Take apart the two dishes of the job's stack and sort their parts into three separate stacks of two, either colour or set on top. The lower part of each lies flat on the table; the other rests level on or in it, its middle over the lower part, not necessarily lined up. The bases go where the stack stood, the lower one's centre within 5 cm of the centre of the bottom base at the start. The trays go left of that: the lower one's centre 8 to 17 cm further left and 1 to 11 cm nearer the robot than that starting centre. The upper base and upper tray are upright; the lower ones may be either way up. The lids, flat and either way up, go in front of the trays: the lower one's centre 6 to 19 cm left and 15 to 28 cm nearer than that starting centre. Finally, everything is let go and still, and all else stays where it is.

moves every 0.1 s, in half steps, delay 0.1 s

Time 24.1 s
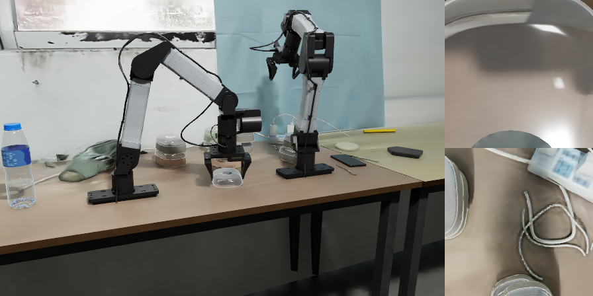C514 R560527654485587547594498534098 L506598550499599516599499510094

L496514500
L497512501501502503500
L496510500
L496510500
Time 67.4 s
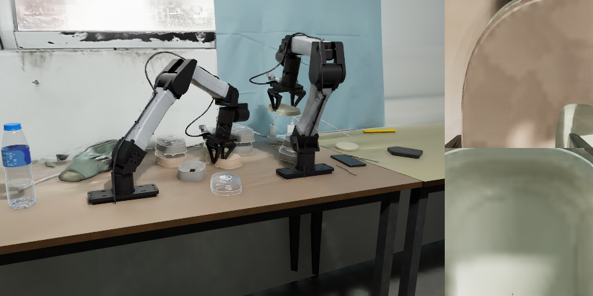C514 R560554631489596524585496553088 L497601611483598507570507572047

L499502497500500500492
L497500497499500502492
L498500495497500501492
L499500497500500500492
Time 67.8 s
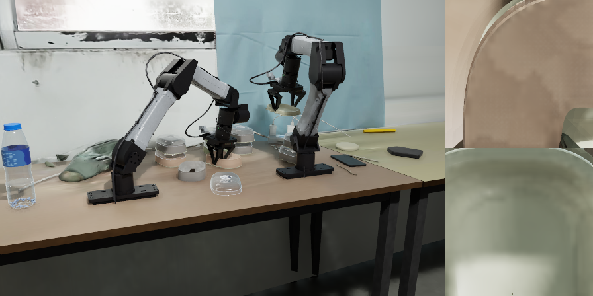C514 R560554631489596524585496553088 L497601611483598507570507572040

L499500497500500500495
L499500497500500500495
L499488497501500498506
L502478501503500497500
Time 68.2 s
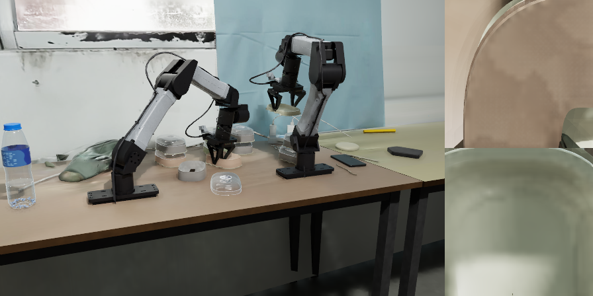C514 R560554631489596524585496553088 L497601611483598507570507572039

L504466502504500495500
L505456504507500492500
L507448505508500490500
L507440505510500491500
L507434505511500489500
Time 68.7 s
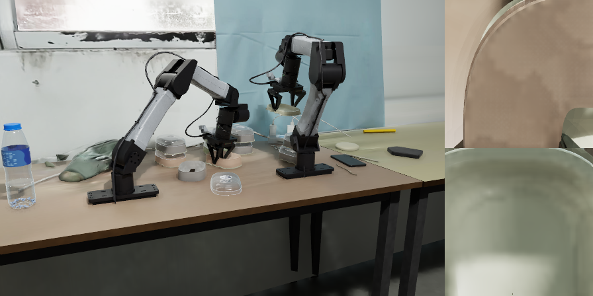C514 R560554631489596524585496553088 L497600611483598508570506572039

L507432505511500489500
L507430505511500489500
L505428504512500487500
L507402505511502489500
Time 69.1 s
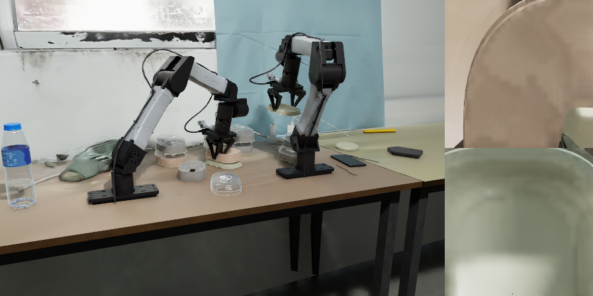C514 R560554631489596524585496553088 L497595611485598510570504572039

L507376505510504491500
L499356493512508487500
L491344479514514486500
L474370459513516488500
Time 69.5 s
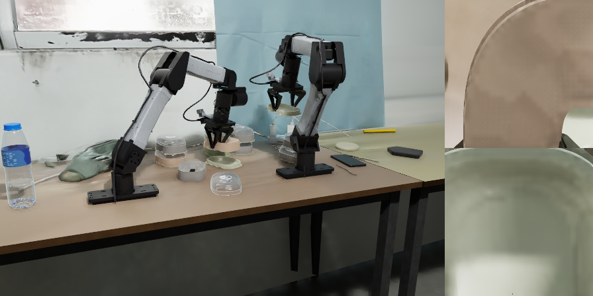C514 R560554631489596524585496553088 L494580607484598508571506570039

L468400452514516486500
L455434441509516493500
L471462456506512496500
L471474456506514496500
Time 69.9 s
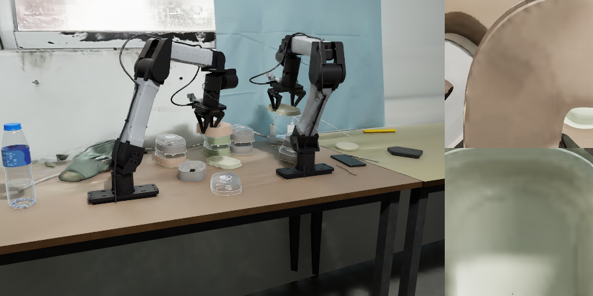C514 R560554631489596524585496553088 L487569599488598512575501566039

L464480446506516496500
L452474433506518496500
L470468453509514495500
L471482456509514495500
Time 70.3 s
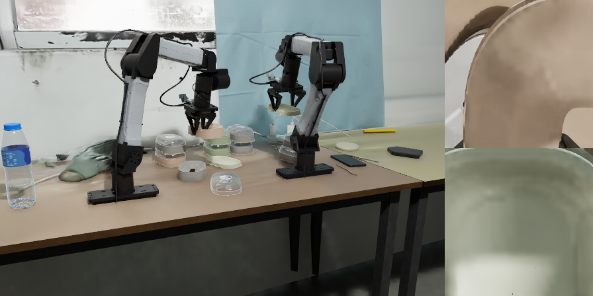C514 R560554631489596524585496553088 L480568591489598513579501561039

L463502448506514496500
L451510435505516498500
L471496456506512496500
L482516471506512496500
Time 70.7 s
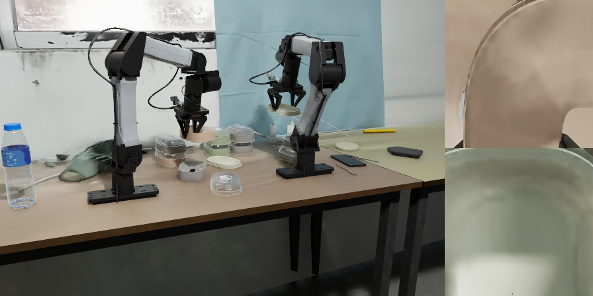C514 R560554631489596524585496553088 L473570582489598514583501556039

L488544478506512496500
L480564470503512499500
L486560477503510499500
L495548487505508498500
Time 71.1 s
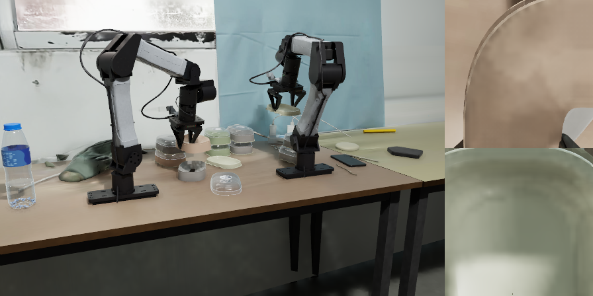C514 R560554631489596524585496553088 L470581579490598515585500553039

L500538494505506498500
L502528496502506501500
L503522499498504504500
L504514500498504504500
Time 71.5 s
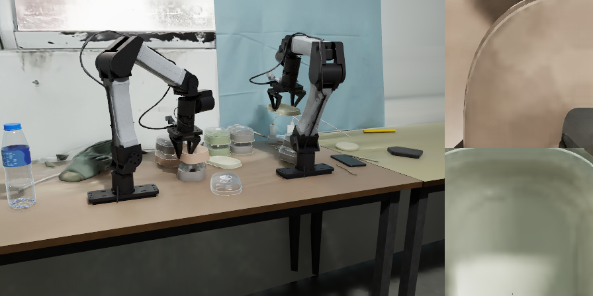C514 R560554631489596524585496553088 L469587578491598516585500552040

L503518499498504506500
L504516500498504504500
L503516499498504506500
L503516499498502506500
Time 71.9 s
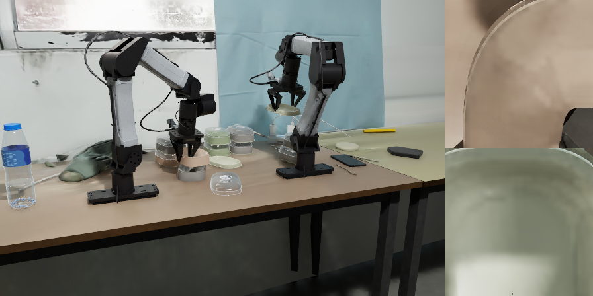C514 R560554631489596524585496553088 L469590578488598513586504552040

L503516499498502504500
L504512500
L504510500499502502500
L503512499498502504500
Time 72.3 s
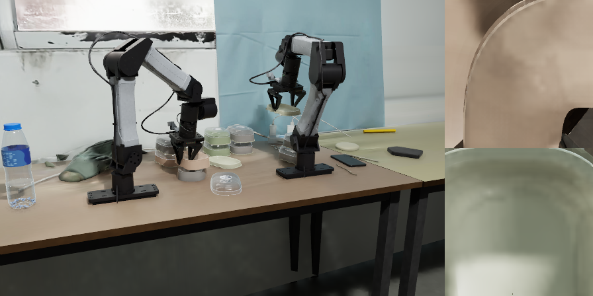C514 R560554631489596524585496553088 L469592578486598511585506552040

L503510499
L504504500
L504500500
L504500500
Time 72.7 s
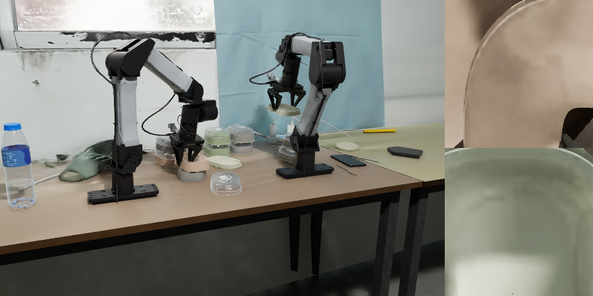C514 R560554631489596524585496553088 L469593578485598510585508551040

L504500500
hold
hold
hold
hold
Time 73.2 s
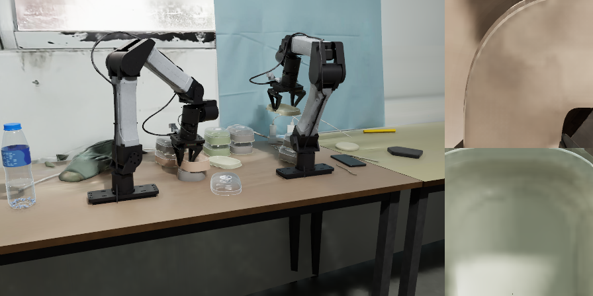C514 R560554631489596524585496553088 L470594578485598511586507551040

hold
R471506492497498501500 L500500500500500500514
R444512484 L500498500500500500512
R434516482497498501500 L500498500500500500506
R433522479496504500500 L500492500501500498500
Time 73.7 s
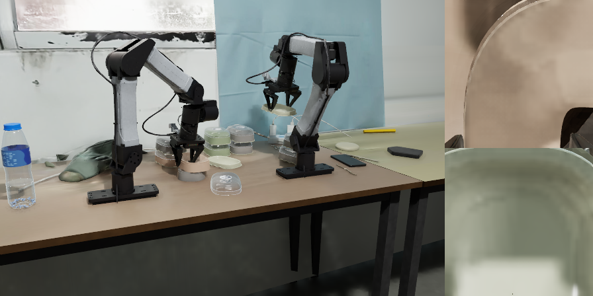C514 R552554630486596525581497559088 L470594578485598511586508551051

R434528477494506500500 L502484501504500495500
R433532475493506497500 L502480501504500495500
R431532474493508497500 L500468500507500492500
R430532476493506497500 L502462501509500489500
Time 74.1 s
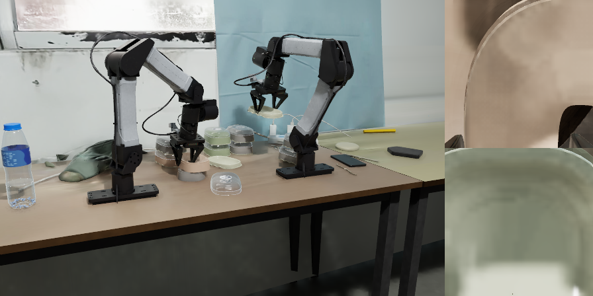C514 R539557626484596522578499562088 L470592578486598512586505551051

R432530476494506498500 L500458500511500489500
R432530476494504498500 L499456497511500489500
R428528475496504498500 L497456497511500489500
R429524478496502498500 L496454498512500487500
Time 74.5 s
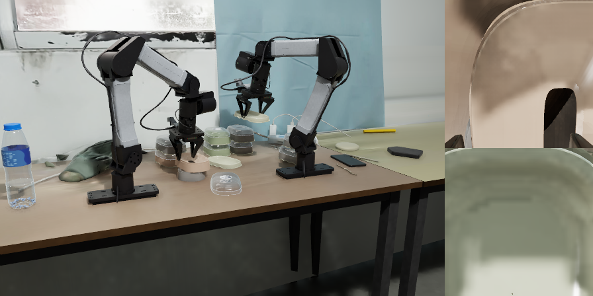C514 R526561622483597519576501565088 L471586578493598519586497551051

R427524479496502498500 L492450499507500492500
R421520481500500500500 L487448499
R421516483501500503500 L491444505
R429530484501500503500 L478448517507500492540
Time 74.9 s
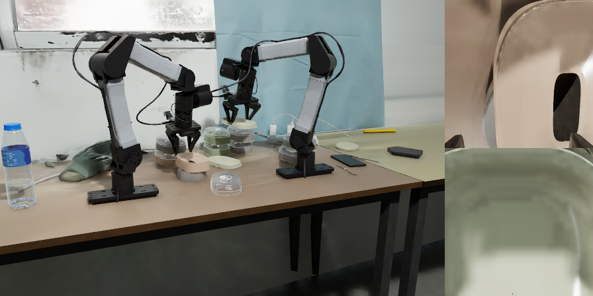C514 R513566617483597516573502568088 L468581576493598519586497550051

R434544486499500502500 L454458522507498492540
R443552485500498500500 L440468519507500494526
R465570486497498497500 L433488510503504497508
R484588487498498495500 L428506503500506500500
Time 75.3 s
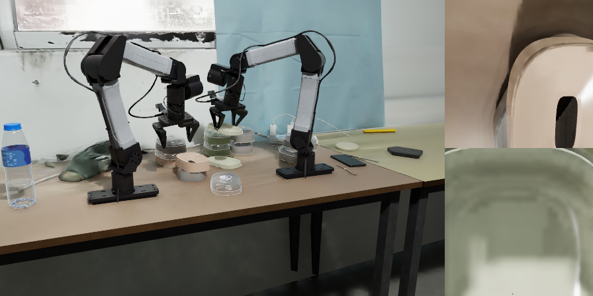C514 R501572616478596516572505570088 L460576580495597524584491553097

R499596487495498491500 L432512502500508500500
R507588483496498490500 L437512507501510498500
R511572485497498492500 L441512506502510496500
R511562485497498492500 L449512503500510496500
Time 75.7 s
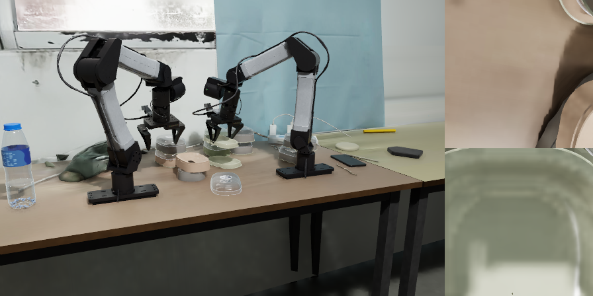C514 R500584616478596516571504570088 L447579581493597524584493554098

R512550487497498492500 L465508501500510496500
R512546487496498490500 L485502500500510496500
R512544487494498489500 L498498499500508496500
R510546487495498487500 L503496499500506494500
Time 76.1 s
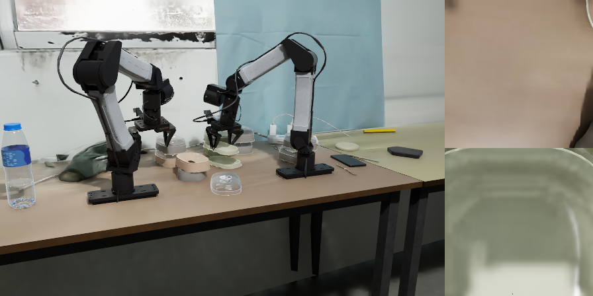C514 R500589616480597515571504570088 L442580582493597524585494551098

R512544487495498487500 L504496500500504494500
R512538487496498490500 L504496500500502494500
R509534489496498490500 L504496500500502494500
R509534489496498490500 L503496499
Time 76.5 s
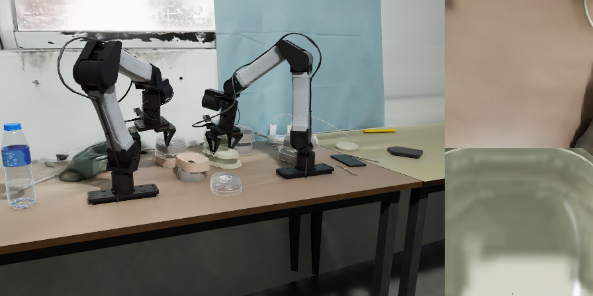C514 R500593616483598514571502570088 L443580582495597524586493550098

R509532489495498491500
R507526488497498492500
R509526489497498492500
R509524489497498492500
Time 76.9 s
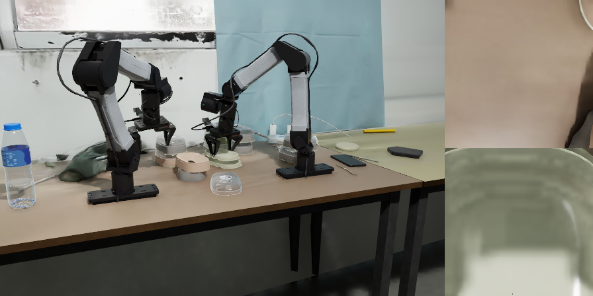C514 R500595616486598513571501570088 L443580581496597524586491550098

R509520489498498495500
R509518489
R509518489
R511518489498498495500
